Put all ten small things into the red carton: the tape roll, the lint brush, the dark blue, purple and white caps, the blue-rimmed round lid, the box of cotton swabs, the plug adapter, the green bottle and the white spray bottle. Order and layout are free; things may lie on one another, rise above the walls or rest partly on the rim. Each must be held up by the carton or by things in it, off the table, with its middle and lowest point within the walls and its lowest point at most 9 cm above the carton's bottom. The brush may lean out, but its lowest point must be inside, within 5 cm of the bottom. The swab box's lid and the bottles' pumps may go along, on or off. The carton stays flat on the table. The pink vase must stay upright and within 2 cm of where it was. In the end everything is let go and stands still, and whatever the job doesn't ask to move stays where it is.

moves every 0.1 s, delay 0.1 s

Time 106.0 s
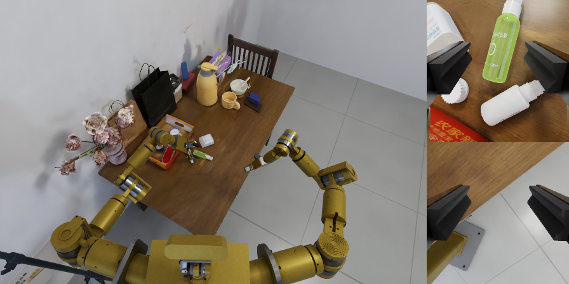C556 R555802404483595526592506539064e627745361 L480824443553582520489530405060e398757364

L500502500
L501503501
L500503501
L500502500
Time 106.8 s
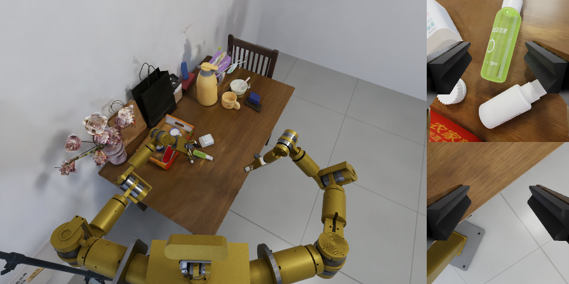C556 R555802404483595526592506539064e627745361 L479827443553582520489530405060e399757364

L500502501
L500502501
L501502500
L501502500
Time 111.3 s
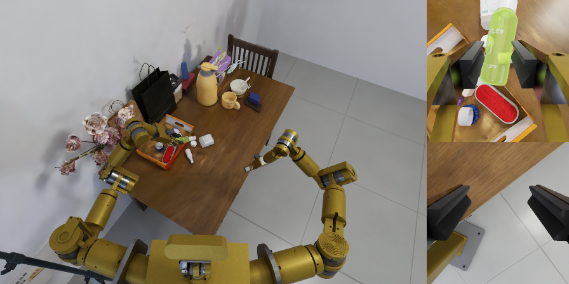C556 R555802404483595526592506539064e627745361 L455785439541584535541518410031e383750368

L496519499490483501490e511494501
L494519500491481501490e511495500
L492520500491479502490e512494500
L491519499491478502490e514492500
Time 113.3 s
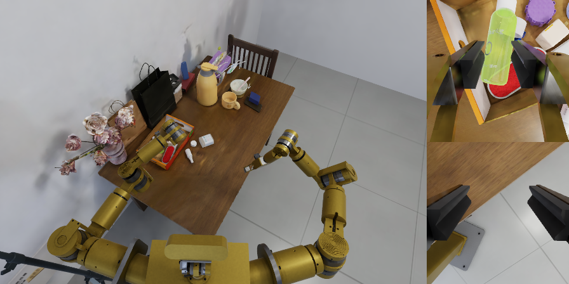C556 R555802404483595526592506539064e627745361 L419804441467591526573507568030e410735365

L487492500505485502490e511493496
L488492499506487502490e507495497
L491493500505490501490e503499499
L495497500503494500490e505497498
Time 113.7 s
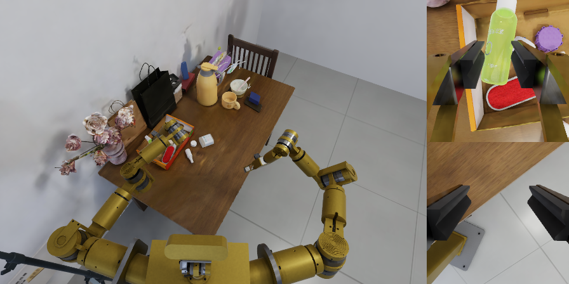C556 R555802404483595526592506539064e627745361 L413801441460588526557502582030e413734364

L496498499502496501490e503498499
Le504496499
hold
hold
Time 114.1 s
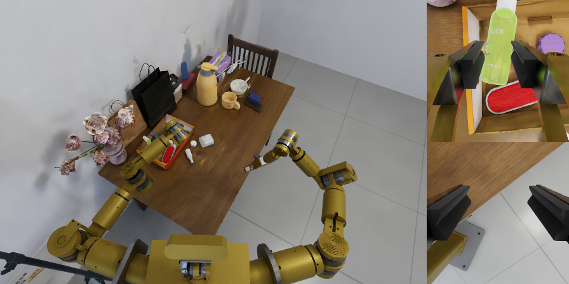C556 R555802404483595526592506539064e627745361 L412801440458587526553500585030e414734363

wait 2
L500504501
L500509501
L500511500
L499512499
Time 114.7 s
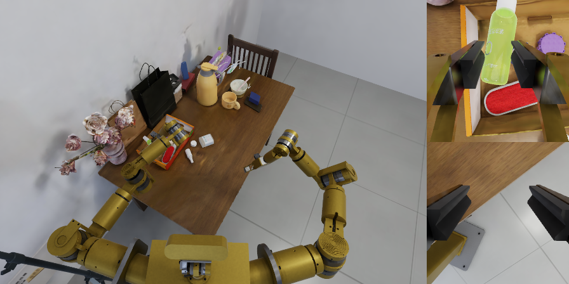C556 R555802404483595526592506539064e627745361 L412802441458587526553500585030e414735363

L499512499
L499513500
L500513500
L500512499
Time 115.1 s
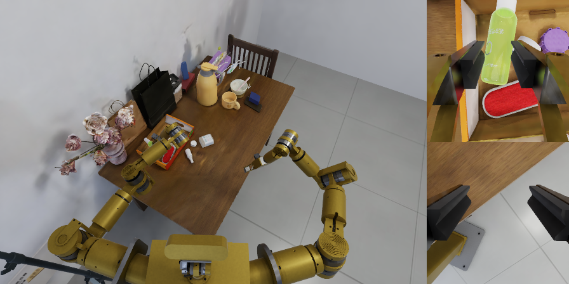C556 R555802404483595526592506539064e627745361 L413807441458587526553500585030e413738363

L499512499
L499513499
L499513499
L499512499
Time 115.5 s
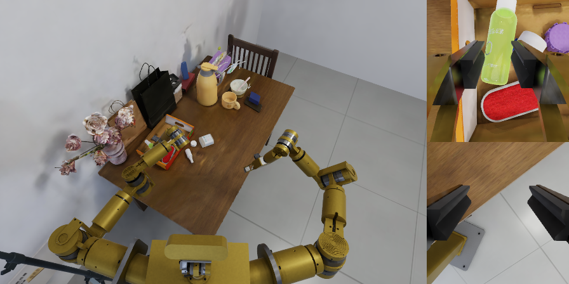C556 R555802404483595526592506539064e627745361 L413812441458587526553500585030e413741363

L499512500
L500512500
L500512499
L500513499
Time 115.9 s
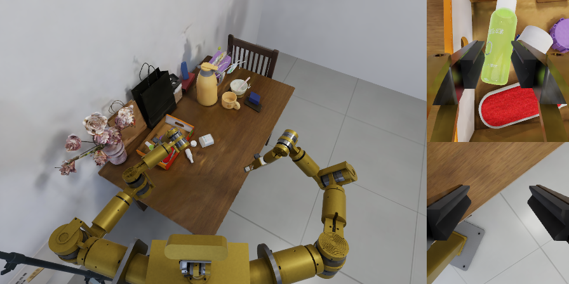C556 R555802404483595526592506539064e627745361 L412817441458587526553500585030e413743362

L499513499e499501500
L499512499e500500500
L497510500
L499512499
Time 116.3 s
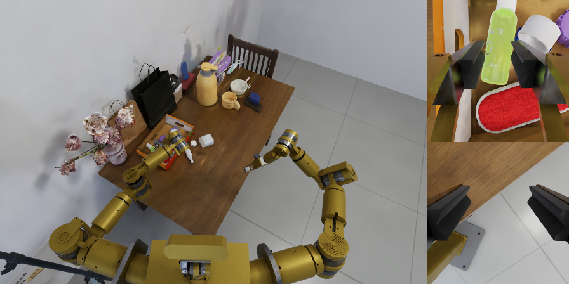C556 R555802404483595526592506539064e627745361 L413822441458587526553500585030e413745362

L499510499
L499506499
L500503500500500500516e504498499
L500501500500500500516
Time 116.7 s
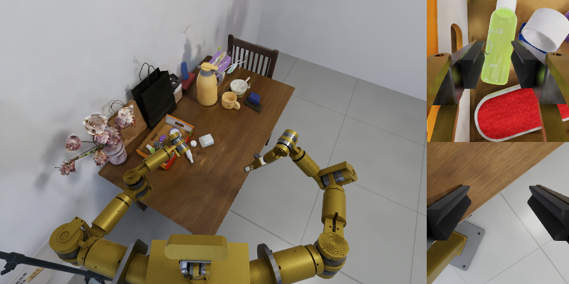C556 R555802404483595526592506539064e627745361 L412826441458587526553500585031e413747362

L500500500500500500512
hold
hold
hold
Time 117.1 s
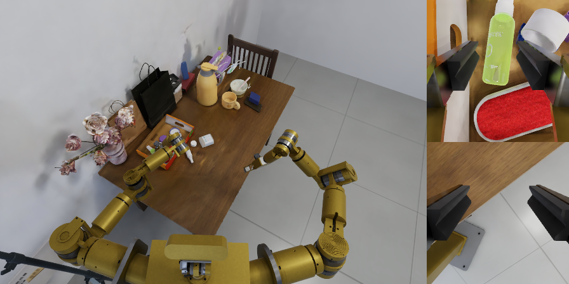C556 R555802404483595526592506539064e627745361 L412826441458587526553500585044e413747362

hold
L500494500
L500488500
L500478501
L500469501
L510460503502503500515e495479506
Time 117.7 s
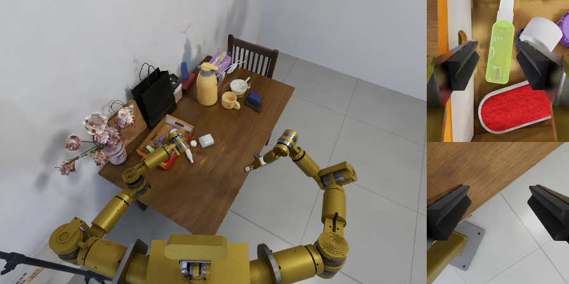C556 R555802404483595526592506539064e627745361 L412819440458587526553500585044e412744363

L519454504504507501515
L511470504503505501510
L503492502
hold
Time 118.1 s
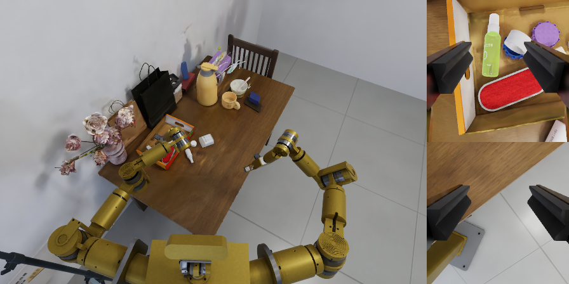C556 R555802404483595526592506539064e627745361 L417806441459586531558498581058e410738364

hold
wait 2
L502501502501502501500e500503500
L510502509504508504500e499510499
L522505514507515506500e499518497
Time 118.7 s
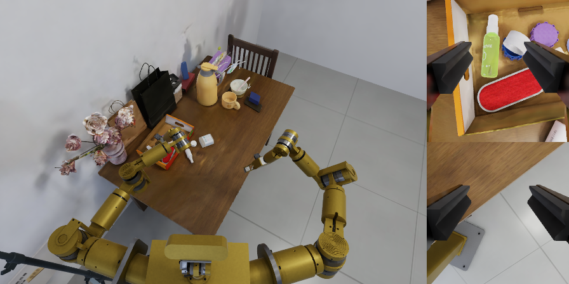C556 R555802404483595526592506539064e627745361 L418806442459584534560497580058e410739364

L536507515509520507500e499524496
L550510511510524507500e499528494
L560509504510526506500e498531492
L564508496510526504500e497530492
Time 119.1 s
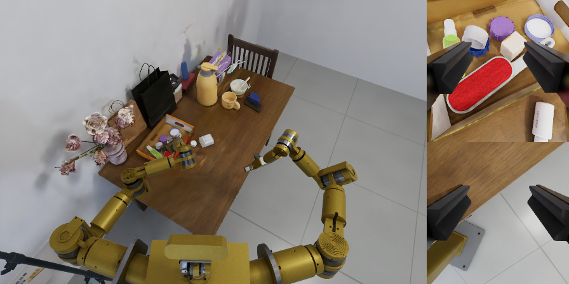C556 R555802404483595526592506539064e627745361 L436807449466573559582493556058e409748362

L563508488508523501500e496527492
L551506484506518500500e497521493
L530503488504511500500e498514495
L511503494501504500500e499506498
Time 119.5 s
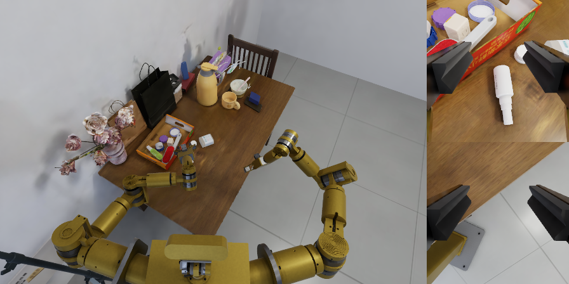C556 R555802404483595526592506539064e627745361 L459808444485564575595490528058e408758360

L502502499
hold
hold
hold
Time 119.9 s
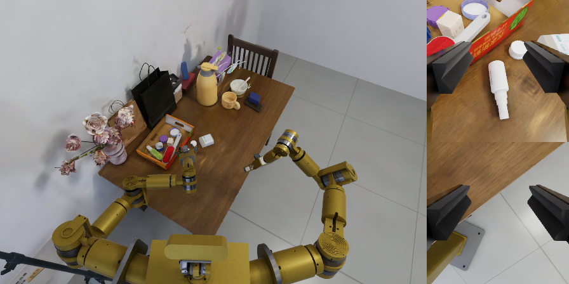C556 R555802404483595526592506539064e627745361 L460809444486564576596490526058e408760359

hold
L501512500e500505498
L504533501e502513493
L503537500e503514492
L501520498e502508496
L500505499
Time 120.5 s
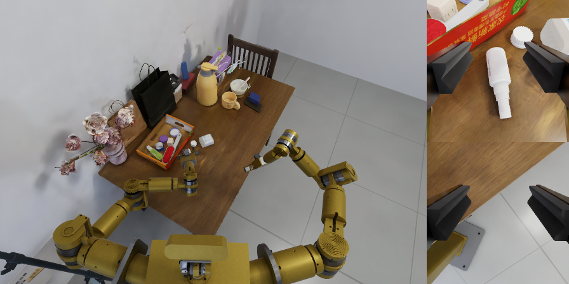C556 R555802404483595526592506539064e627745361 L462819444486564575596490526058e409763357

hold
hold
hold
L501505499
L503509500
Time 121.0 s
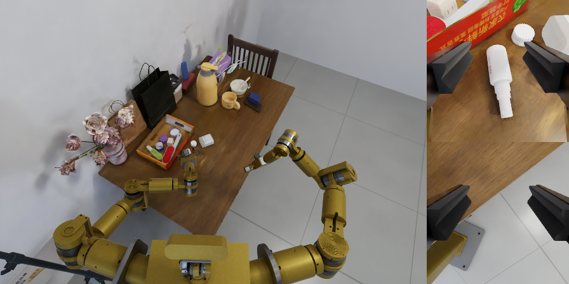C556 R555802404483595526592506539064e627745361 L462820444486564576596490526058e409764357

L502510500
L501509500
L501510500
L501510499
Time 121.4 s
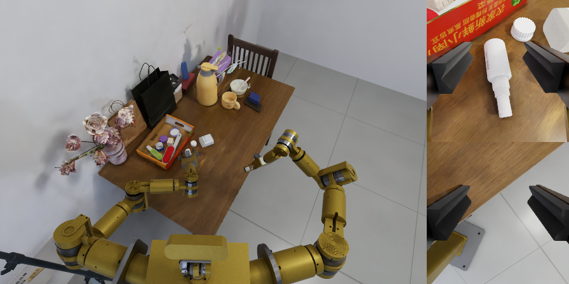C556 R555802404483595526592506539064e627745361 L462824444486564576596490526058e410765356

L501510499
L501510500
L500508500
L500506500
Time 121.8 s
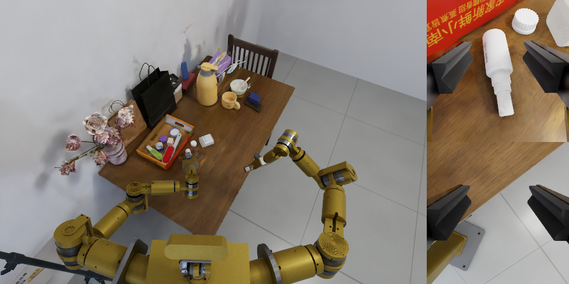C556 R555802404483595526592506539064e627745361 L463828444486564576596490526058e411766355

L500503500500500500461
L500501500500500500461e499496502
L500501500500500500473e499496503
L499498501500500500491
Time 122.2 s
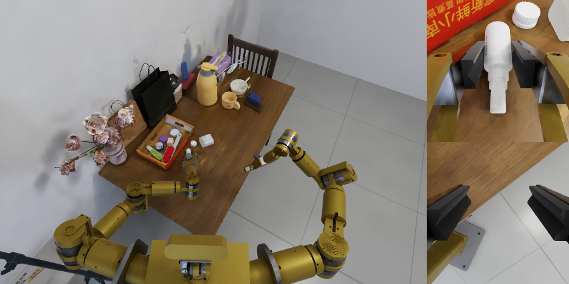C556 R555802404483595526592506539064e627745361 L463829444486564575596490526029e411767354

L499499500500500500491
L500499501500500500491
L500495500
L499488499
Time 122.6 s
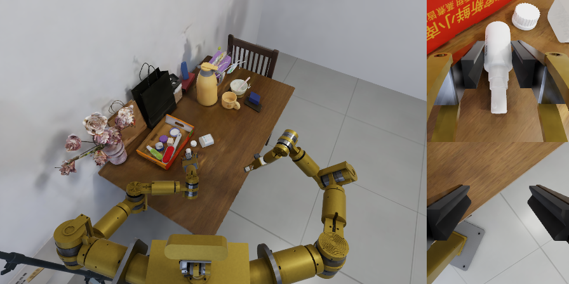C556 R555802404483595526592506539064e627745361 L463829444487564575596490526029e411766355

L498477500
L497470500
L492461507499502501490
L487454514497505501490
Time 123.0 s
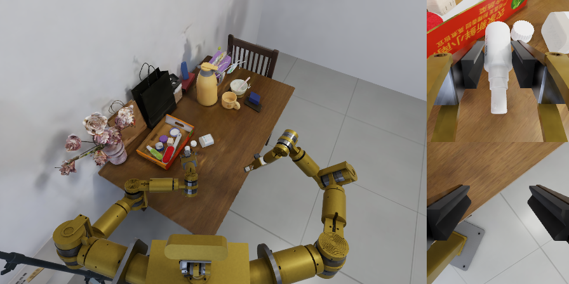C556 R555802404483595526592506539064e627745361 L462819444487565575596491525029e408761358

L482450520496506501490
L478449523496507502490
L486468516498503501490
L495488507
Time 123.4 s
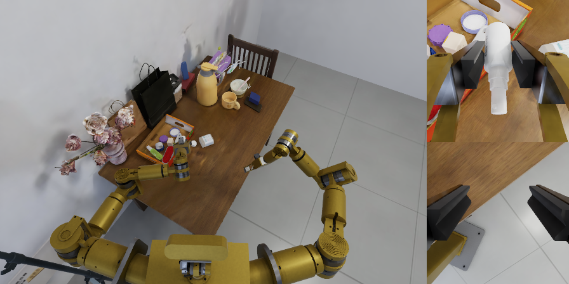C556 R555802404483595526592506539064e627745361 L455801451491569572599495517029e401751365

hold
hold
hold
L499502504e497501500
L494507516498502500490e495503500
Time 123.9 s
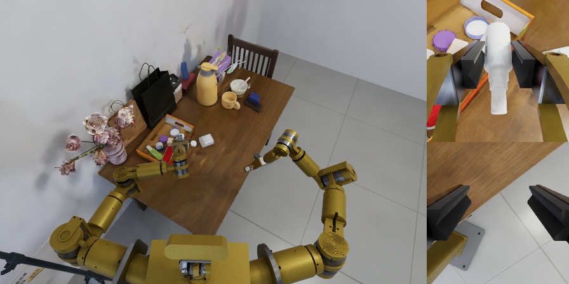C556 R555802404483595526592506539064e627745361 L455799452491569572598495517029e400749365

L485514530496504500490e492505500
L475521541495504500490e491506500
L464525548496503501490e492506500
L455527549497503501490e491506500
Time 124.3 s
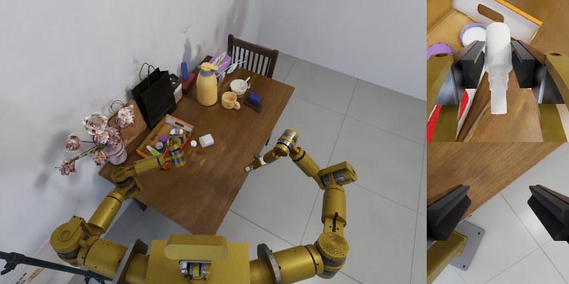C556 R555802404483595526592506539064e627745361 L449805466496573569599497510029e397751366

L449528545497503501490e491506500
L449526537498502501490e492505500
L455521527499501501490e494504500
L470513515e496503500
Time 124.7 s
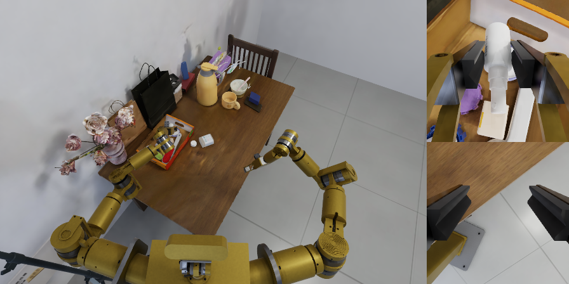C556 R555802404483595526592506539064e627745361 L430816485498575567600499504028e394753366

L488506505e499501500
L497501501
hold
hold
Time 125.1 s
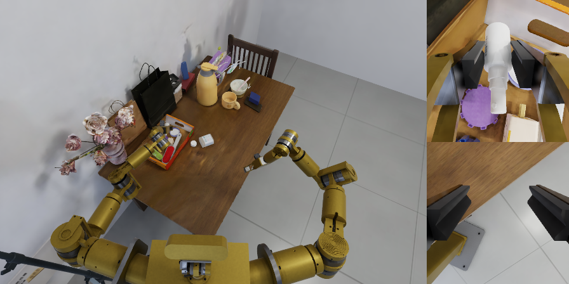C556 R555802404483595525592506539064e627745361 L424819488498575566600499504028e393754366

hold
L500505500
L500509499
L500510499
L500509500
L500508499
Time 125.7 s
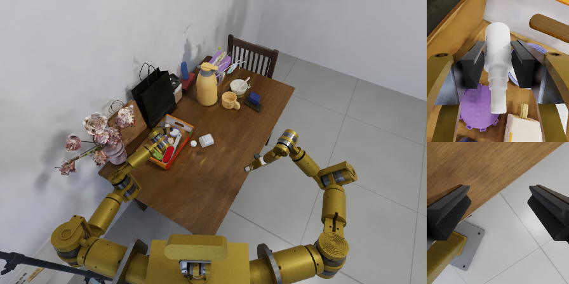C556 R555802404483595525592506539064e627745361 L424822488498575566600499504028e393755365

L501509499
L500507500
L500506499
L501503499500500501516
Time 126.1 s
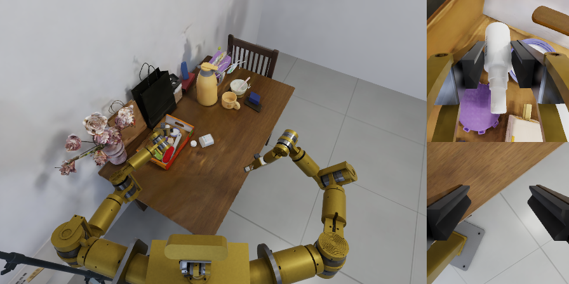C556 R555802404483595525592506539064e627745361 L424824487498575566600499504028e394756365

L500501500500500501516
L501500500500500500512
hold
hold
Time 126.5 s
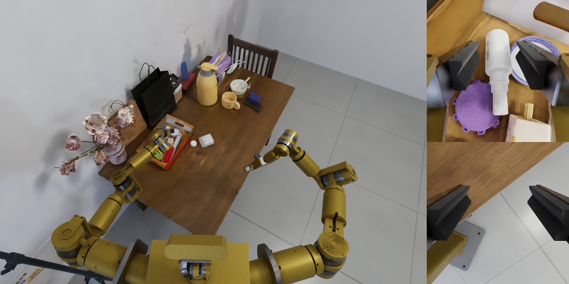C556 R555802404483595525592506539064e627745361 L424825487497575566600500504042e394757364

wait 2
L500494500
L500488500
L500476501
L500469501
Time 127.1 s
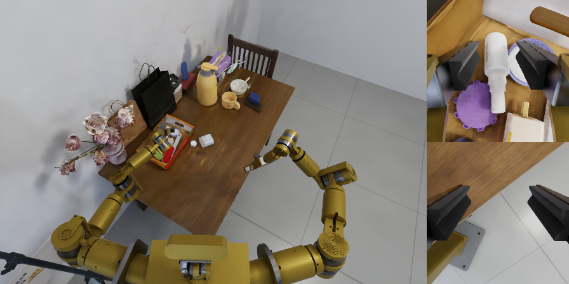C556 R555802404483595525592506539064e627745361 L425822487497575566600500504042e394755365

L506464500502503500500
L512463499502505500500
L517463497502507500540
L519463497502508501540
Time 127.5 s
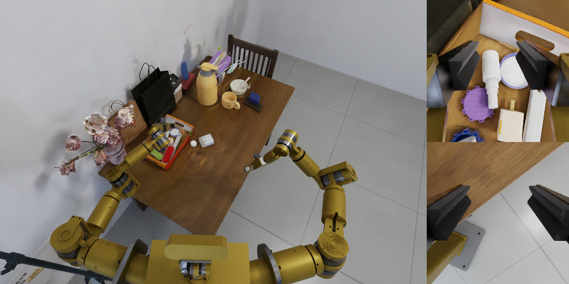C556 R555802404483595525592506539064e627745361 L428808486500574567600500499048e391751367

L511479499502505501536
L502493501501501500517
L499500500500500500507
hold
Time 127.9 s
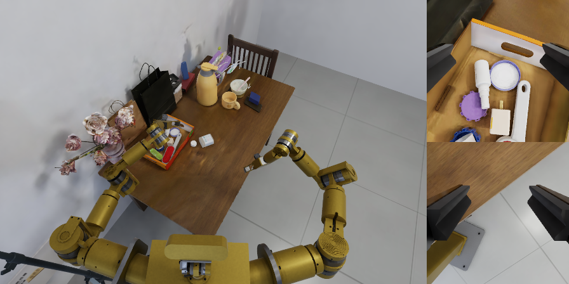C556 R555802404483595525592506539064e627745361 L433800485504573568600501492089e389749368

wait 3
L502501499500501500500e500501500
L509504498499504500500e501502499
L519508497499509501500e504504499
L527511495499512502500e505507498
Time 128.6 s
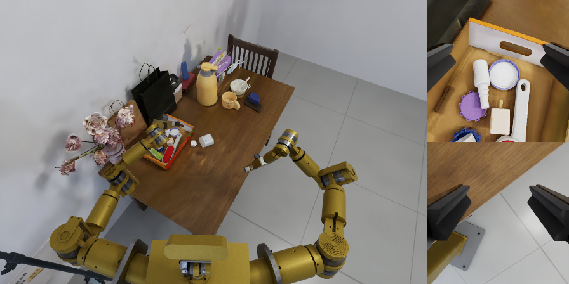C556 R555802404483595525592506539064e627745361 L435801485507573568599502488089e389749368

L535514492499515502500e507508497
L541515491500518502500e507511496
L545516489501519501500e508512495
L547516486501520501500e509513495
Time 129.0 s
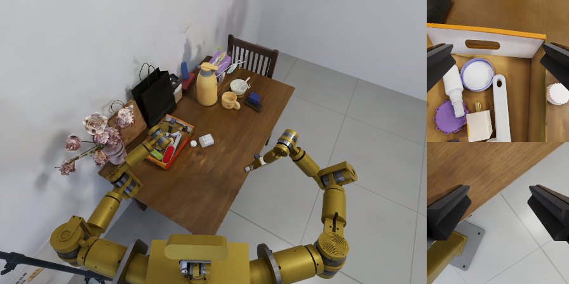C556 R555802404483595525592506539064e627745361 L450806482521573565593506464089e392753366

L548516485502521501500e511513494
L548514485504520501500e511513494
L546513484504519501500e510513493
L543512484505518500500e510512493
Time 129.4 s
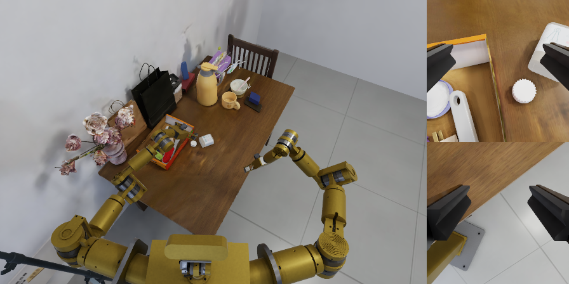C556 R555802404483595525592506539064e627745361 L470812476539571559577511437089e396758364

L540509485505516499500e508513493
L534508486505514500500e508511494
L530506487505512500500e507510494
L524505489504510499500e506509495
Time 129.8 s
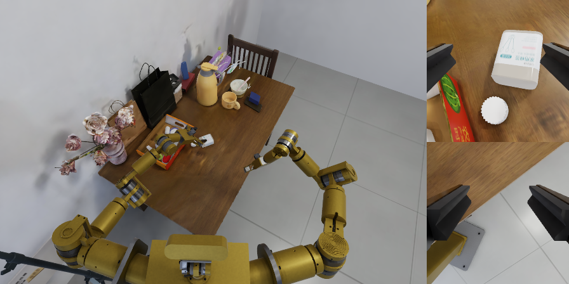C556 R555802404483595525592506539064e627745361 L485815470552566554559518422089e399762361

L517504492503507499500e504507496
L510502495502503499500e502504498
L504501498e500502499
hold
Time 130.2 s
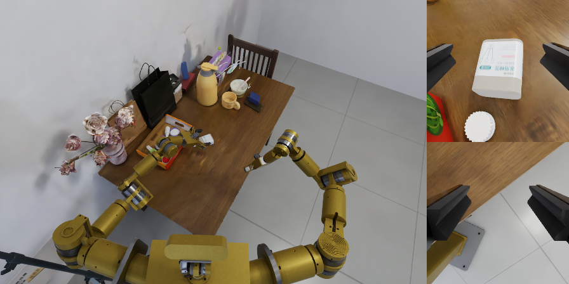C556 R555802404483595525592506539064e627745361 L492816467558563552553520417089e401765360

hold
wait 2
L499505500
L499509501
L498511501
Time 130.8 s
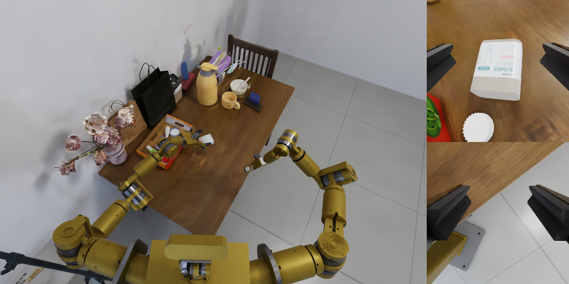C556 R555802404483595525592506539064e627745361 L492817467558563552553520418089e401765360

L498511501
L499511501
L499511501
L499511501
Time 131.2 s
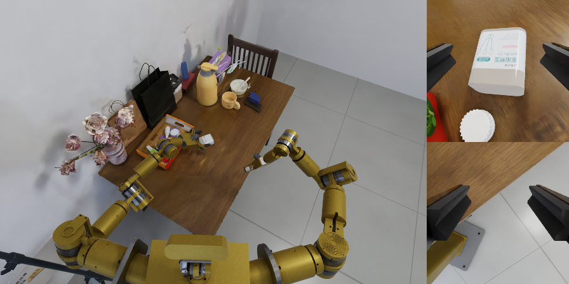C556 R555802404483595525592506539064e627745361 L491821468558563553553521418089e402766359

L499511501
L499511502
L499510502
L500508501
